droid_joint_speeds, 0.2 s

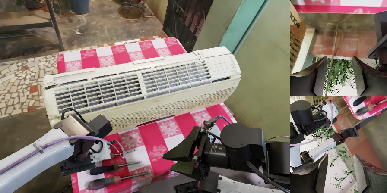R joints 56 34 61 -66 0 99, 78 -138 300, 45 64 -62, -48 -41 -78, 48. L joints -51 92 71 -77 -13 34, 180 176 134, 8 24 -97, -99 -6 -10, 48. Camera -20 15 777, 54 -22 -81, -23 -97 11

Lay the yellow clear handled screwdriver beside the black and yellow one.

[0.00, 0.00, 0.00, 0.00, 0.00, 0.00, 0.45, 0.10, -0.06, -0.02, -0.01, -0.01, 0.09, 0.44]
